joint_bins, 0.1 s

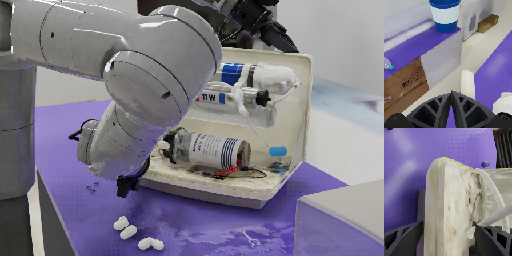R joints -7 -29 -50 -134 -15 24 -15, 278 -12 58, 46 74 -48, 44 28 85, 49. L joints 151 70 -142 -74 -117 19 -11, 629 -47 297, 53 -62 -58, -77 -64 -2, 10. Camera -54 -954 468, 41 86 -31, 90 -43 1

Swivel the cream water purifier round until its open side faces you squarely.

126 127 129 128 130 130 126 130 129 129 128 129 129 128 126 0
